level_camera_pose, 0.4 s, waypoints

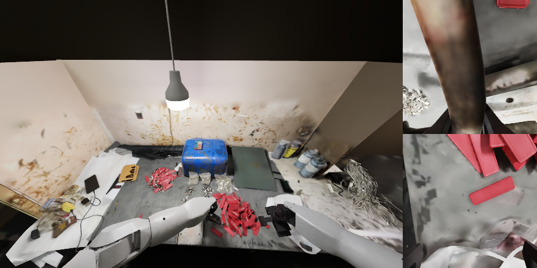R 430 816 236, 10 99 6, -8 -6 99, 89. L 16 889 304, -17 98 10, -47 1 -88, 26. Base. Camera 940, 0 58 81, 100 0 0
R608704309510599506492494599089 L504722326483598510453501412026 B500500500

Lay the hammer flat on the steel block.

R610712305524597510470498595089 L500720321488599508439499421016
